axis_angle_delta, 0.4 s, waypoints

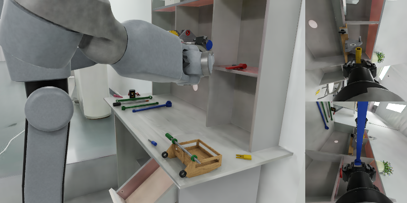R 539 -181 371, 70 70 15, -20 0 98, 36. L 518 60 391, 89 -41 19, -21 0 98, 25. Camera 25 -881 410, 38 88 -28, 92 -40 0

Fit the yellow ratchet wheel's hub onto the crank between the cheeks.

right position: 0.0 0.0 0.0; gripper: 0.0
left position: 0.4 0.0 -0.3; rotation: -0.53 0.72 0.44 0.1; gripper: 0.0
